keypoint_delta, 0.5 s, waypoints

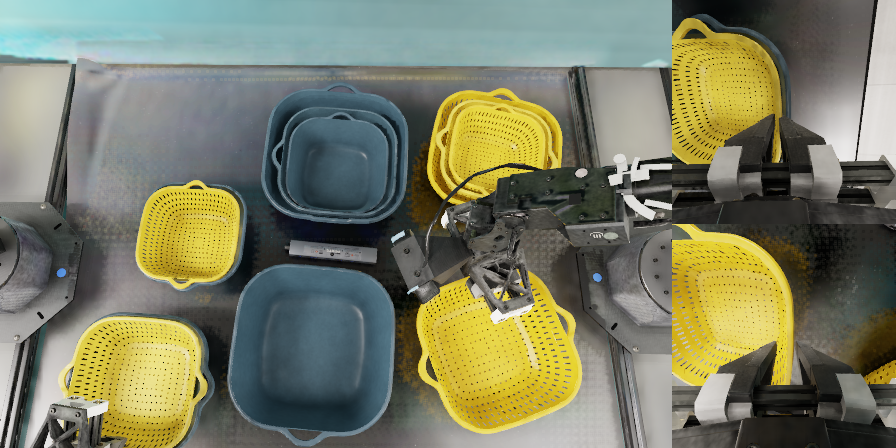R 209 645 116, 8 97 -23, -31 24 92, 20. L -246 632 -91, 22 95 20, -8 22 -97, 2. Camera 716, 3 96 29, 100 -3 0

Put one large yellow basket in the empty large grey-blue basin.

R500500500494505518506496482 L499496502499502489501497513
